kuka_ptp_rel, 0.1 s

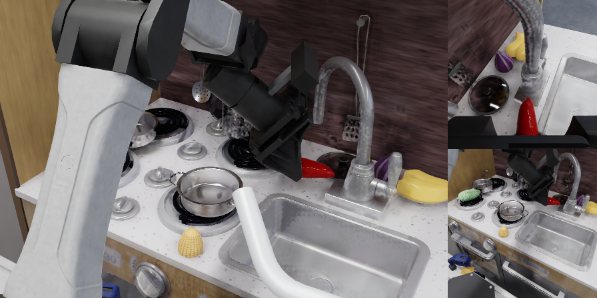R joints 10 128 95 -37 46 67, 488 -11 113, 35 -67 -66, -90 -43 -5, 29. Camera -161 -281 584, 72 44 -53, 52 -86 0

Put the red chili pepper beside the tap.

PTP_REL {A1 0.09, A2 1.30, A3 1.06, A4 1.00, A5 -0.06, A6 -0.59}
GRIP(0.0)
